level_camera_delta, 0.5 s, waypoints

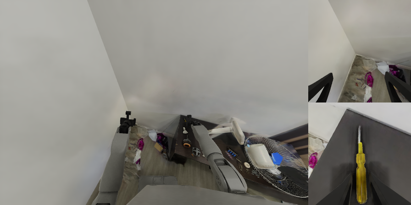R 397 938 492, -5 84 54, 99 -1 10, 29. L -238 739 435, -9 62 78, 99 16 -1, 89. Base. Camera 958, 0 75 66, 100 0 0

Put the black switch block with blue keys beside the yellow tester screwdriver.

R494494500500499500501
